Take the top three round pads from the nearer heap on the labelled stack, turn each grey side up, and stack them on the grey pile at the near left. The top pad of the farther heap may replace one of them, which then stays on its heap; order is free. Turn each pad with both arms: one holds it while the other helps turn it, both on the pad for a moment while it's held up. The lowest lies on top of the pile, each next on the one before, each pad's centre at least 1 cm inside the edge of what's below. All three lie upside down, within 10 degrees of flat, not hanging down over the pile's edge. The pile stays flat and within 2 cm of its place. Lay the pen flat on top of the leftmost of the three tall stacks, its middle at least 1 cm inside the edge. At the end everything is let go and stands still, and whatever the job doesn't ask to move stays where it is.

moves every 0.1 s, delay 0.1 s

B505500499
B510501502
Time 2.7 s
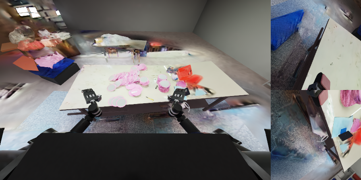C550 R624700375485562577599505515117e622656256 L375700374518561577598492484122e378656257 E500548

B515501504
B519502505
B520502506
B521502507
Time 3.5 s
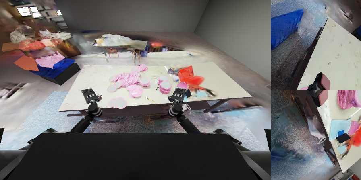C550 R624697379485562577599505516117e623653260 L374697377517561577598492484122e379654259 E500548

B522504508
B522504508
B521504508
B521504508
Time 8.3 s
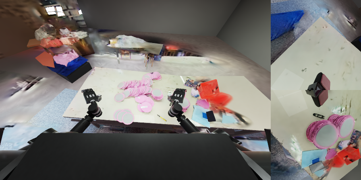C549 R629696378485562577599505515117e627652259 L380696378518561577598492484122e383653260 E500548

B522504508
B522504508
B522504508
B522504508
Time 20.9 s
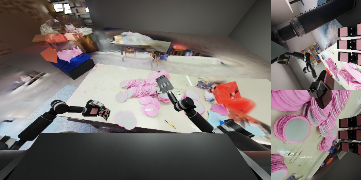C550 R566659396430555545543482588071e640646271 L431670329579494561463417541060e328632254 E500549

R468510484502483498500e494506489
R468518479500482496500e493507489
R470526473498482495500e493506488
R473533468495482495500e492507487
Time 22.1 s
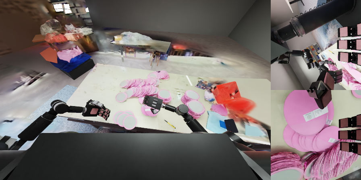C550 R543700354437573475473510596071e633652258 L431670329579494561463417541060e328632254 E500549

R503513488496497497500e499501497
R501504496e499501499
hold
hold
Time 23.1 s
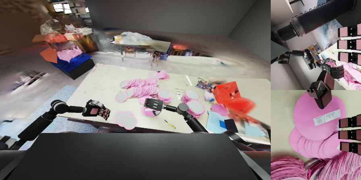C550 R551709354442575468470517594071e633651262 L431670329579494561463417541060e328632254 E500548

R551505544500501501500e510483536
R543496539501501503500e509484531
R527495525501501503500e506489519
R511498511e502496506
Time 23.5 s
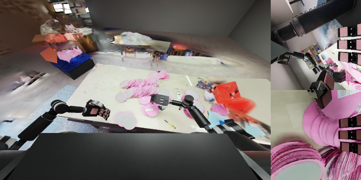C550 R570711370441574468469516594071e637645274 L431670329579494561463417541060e328632254 E500548

R501499502
hold
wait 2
R500507500
R500513500
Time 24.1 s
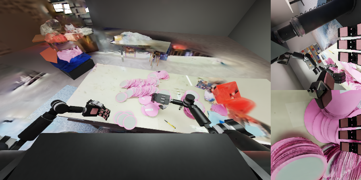C550 R572712372440574469470515594071e637644277 L431670329579494561463417541060e328632254 E500548

R499513500
R498513500
R499510500
R498504496
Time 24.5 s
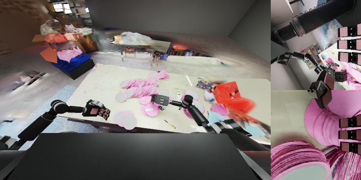C550 R572717372440574469470515594071e635644278 L431670329579494561463417541060e328632254 E500548

R497501493
R497501490
R496500488
R496500487
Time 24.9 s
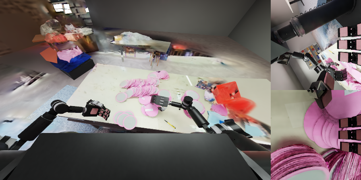C550 R570717368440574469470515594071e635645274 L431670329579494561463417541060e328632254 E500548

R496500487
R496501486
R497501488
R499499493
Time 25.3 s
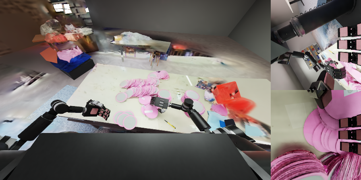C550 R568717363440574469470515594071e637647269 L431670329579494561463417541060e328632254 E500548

R499498497
R498499493
R497500489
R496501488
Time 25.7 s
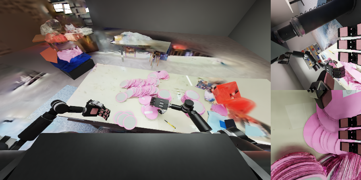C550 R567716359440574469470515594071e638648265 L431670329579494561463417541060e328632254 E500548

R496501489
R497500490
R498500490
R498501491
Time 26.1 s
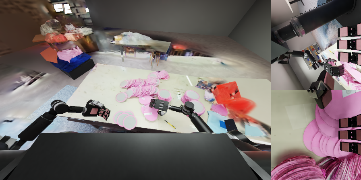C550 R566716355440574469470515594071e639649261 L431670329579494561463417541060e328632254 E500548

R498501494
R499494498
R500488500
R501487501
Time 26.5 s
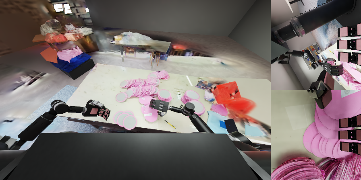C550 R565714354440574469470515594071e640650259 L431670329579494561463417541060e328632254 E500548

R501487501
R501487501
R501494501
hold
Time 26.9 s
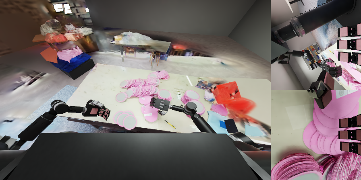C550 R565709354440574469470515594071e642649258 L431670329579494561463417541060e328632254 E500549

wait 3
R498500499e499501498
R494501497502500501500e496503495
R488504494503500502500e492505491
R482506490503500504500e488507488
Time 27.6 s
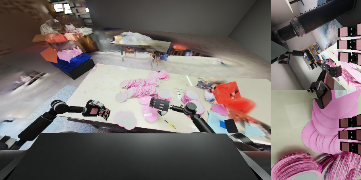C550 R563710353439574471470512595071e640650256 L431670329579494561463417541060e328632254 E500549

R477506487505500505500e485508485
R474506484505500505500e482509481
R472506483505501506500e479509479
R471505482506503507500e477508476
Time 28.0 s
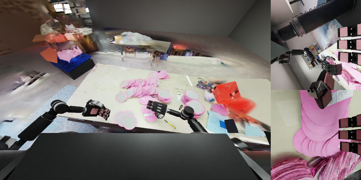C550 R553711348435572477469502595071e634653250 L431670329579494561463417541060e328632254 E500549

R472505481506504507500e475507473
R473504481506506507500e474506471
R476503481506508506500e474504470
R479504480505508505500e473502469
